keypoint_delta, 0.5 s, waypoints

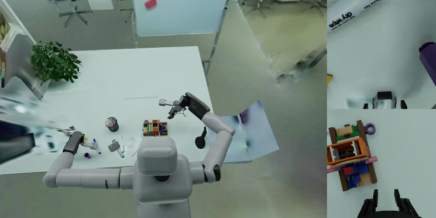R 46 1232 684, -37 92 9, 22 0 97, 33. L -689 1324 429, -51 86 -4, 7 0 -100, 69. Camera 1345, 0 86 52, 100 0 0

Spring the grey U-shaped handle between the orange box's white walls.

R500500501501500495502500504 L498504500497500540503500460
